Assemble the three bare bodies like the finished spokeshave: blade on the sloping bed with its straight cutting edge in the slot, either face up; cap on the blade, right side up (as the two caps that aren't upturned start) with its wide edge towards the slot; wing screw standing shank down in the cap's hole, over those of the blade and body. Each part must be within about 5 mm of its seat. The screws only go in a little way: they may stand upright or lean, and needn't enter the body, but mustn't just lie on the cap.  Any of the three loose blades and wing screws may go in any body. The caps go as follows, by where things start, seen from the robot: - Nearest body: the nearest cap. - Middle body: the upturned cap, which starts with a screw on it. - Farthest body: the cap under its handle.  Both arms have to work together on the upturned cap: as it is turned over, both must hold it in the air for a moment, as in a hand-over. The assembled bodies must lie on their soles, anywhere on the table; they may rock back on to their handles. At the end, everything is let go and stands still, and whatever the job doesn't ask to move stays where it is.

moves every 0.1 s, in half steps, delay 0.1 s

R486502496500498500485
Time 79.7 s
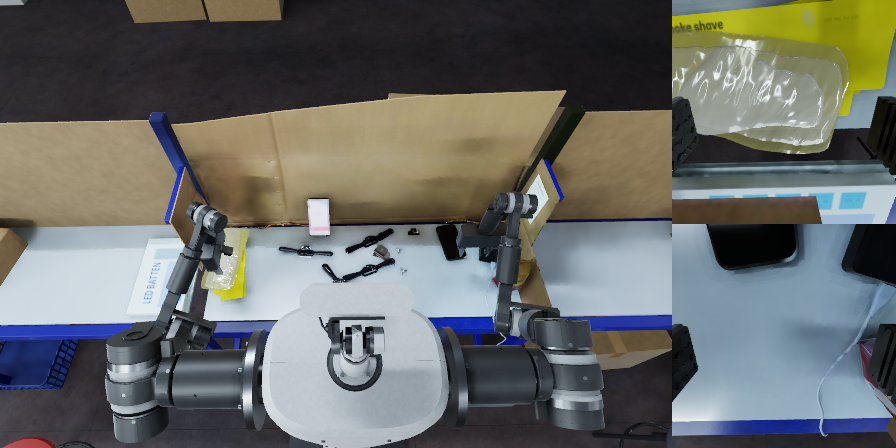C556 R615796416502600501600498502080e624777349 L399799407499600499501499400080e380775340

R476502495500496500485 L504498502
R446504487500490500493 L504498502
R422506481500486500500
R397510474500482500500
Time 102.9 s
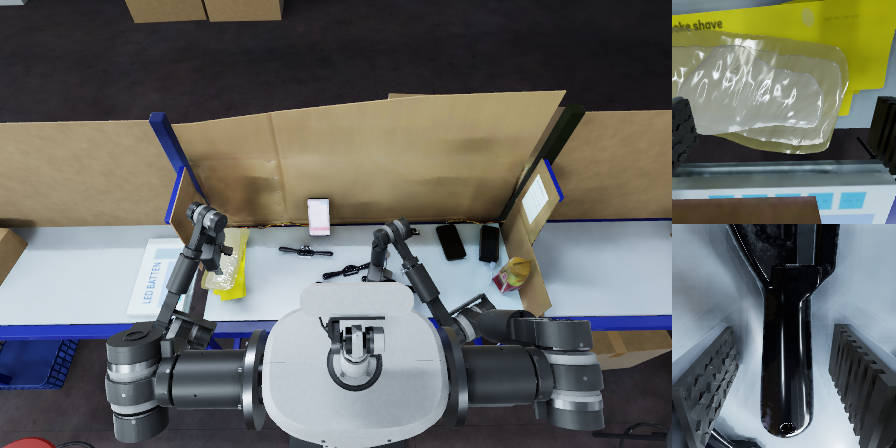C556 R532824401500600500476500403043e587778343 L399799407499600499501499400080e380775340

R498454501501500502500e504490519
R498452504e506488522
R500456504
R499476503
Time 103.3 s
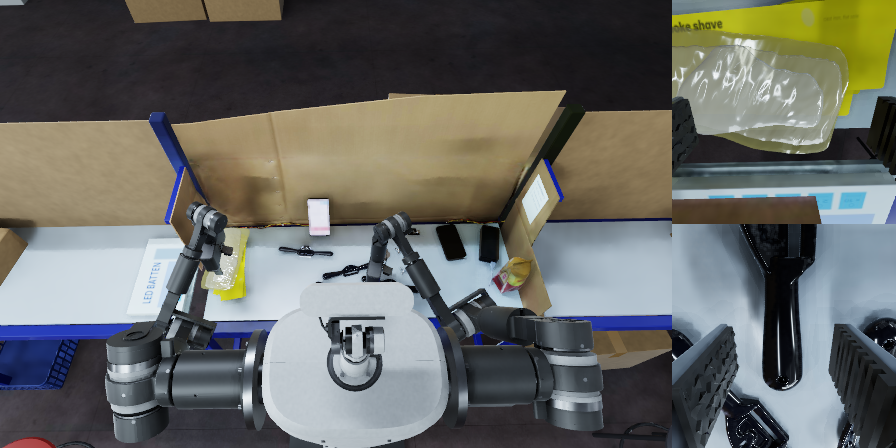C556 R532814401500600500476500403043e587776346 L399799407499600499501499400080e380775340

R498492501
hold
hold
hold
R504500511500490500538
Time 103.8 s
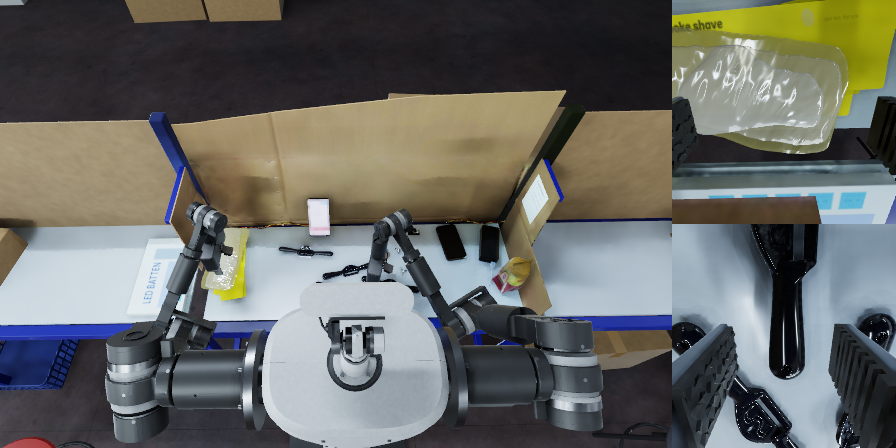C556 R532813402500600500476500403043e587776347 L399799407499600499501499400080e380775340

R509498523500480500538
R518496547500460500522
R526494568500440500500
R536490590501426497500
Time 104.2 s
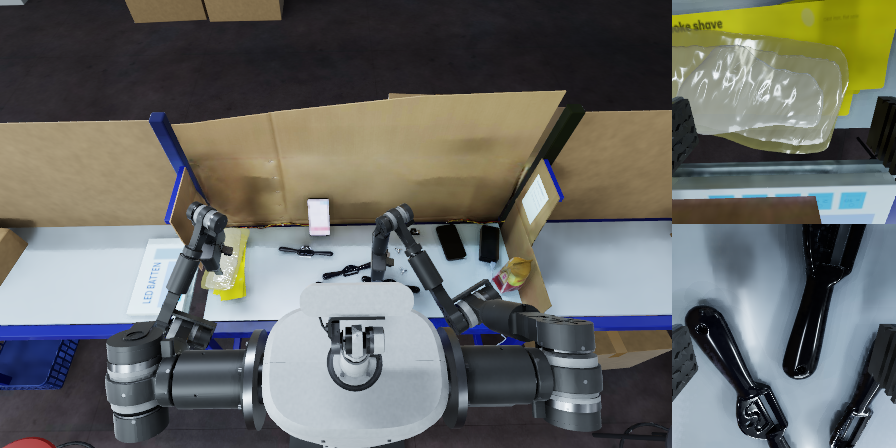C556 R534813410498600499507499400080e591770355 L399799407499600499501499400080e380775340

R542486603501416497500
R542488603502418499500
R537492596502422499500
R528502572501442497500
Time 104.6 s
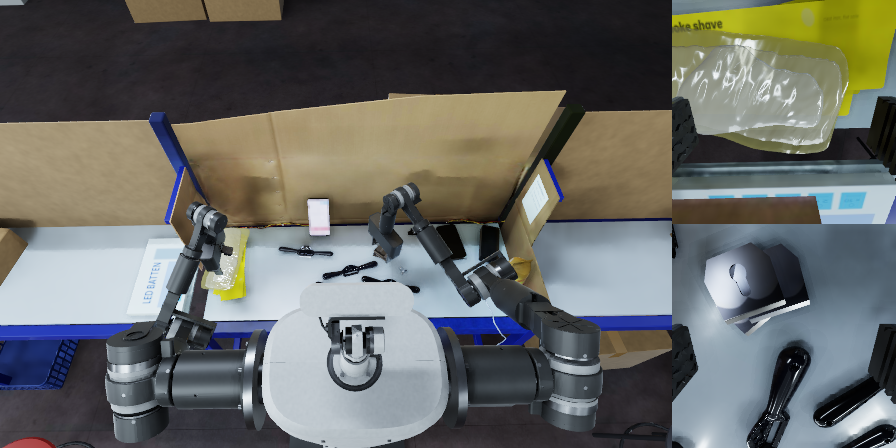C556 R540812427499600499560500420080e598760367 L399799407499600499501499400080e380775340

R520508553501460497500e498468524
R509512527502478499500e493490508
R503514510
R498508501
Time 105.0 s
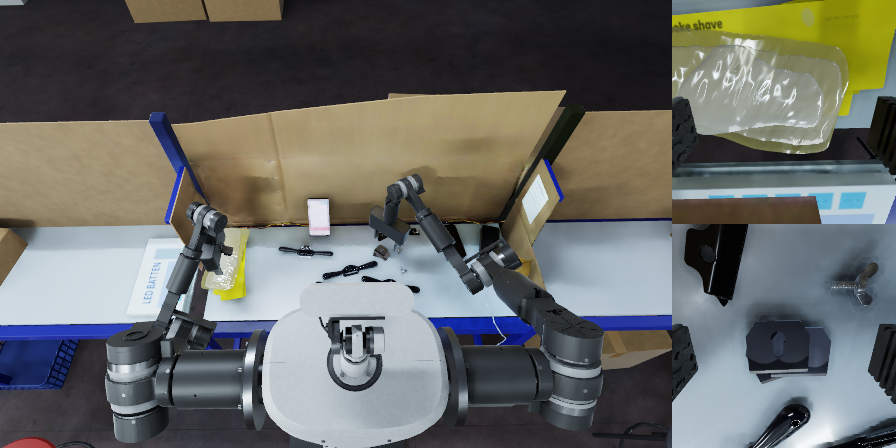C556 R544814437500600500578500437080e599754373 L399799407499600499501499400080e380775340

hold
hold
hold
R499512498501498502474
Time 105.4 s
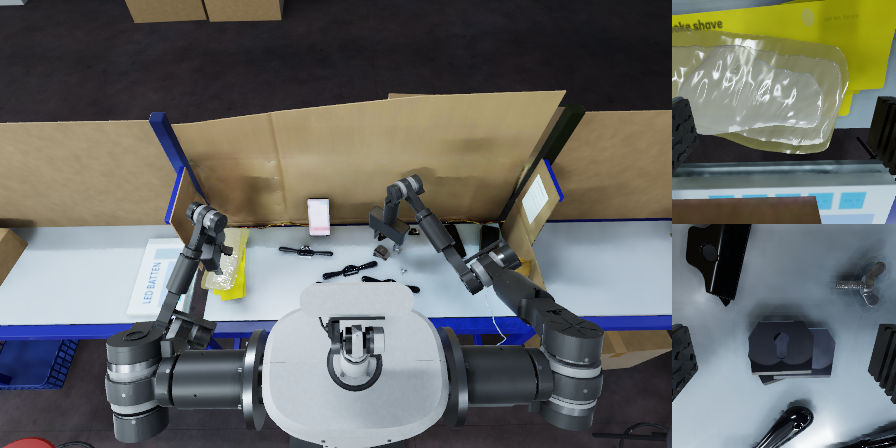C556 R543814437500600500578500437080e598754372 L399799407499600499501499400080e380775340

R495524496502498503474
R496534493502498503488
R495540491503498505500
R498532492
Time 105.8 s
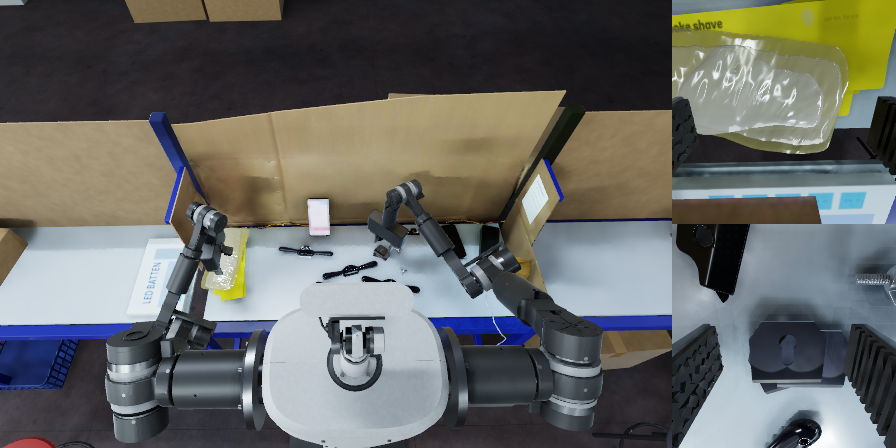C556 R541820436497600503579504439056e599757370 L399799407499600499501499400080e380775340

R499520494
R499508498
hold
hold
